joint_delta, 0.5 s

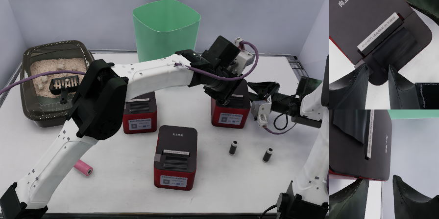R joints -19 111 44 34 -71 -109, 431 -296 98, 57 80 -18, 28 1 96, 33. L joints -55 140 128 -30 -4 -3, 377 -201 114, 49 -55 -68, -75 -66 -1, 23. Camera -243 3 699, 69 -2 -72, -1 -100 2

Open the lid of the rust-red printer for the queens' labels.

R509502502487500493499 L500513485485500499501
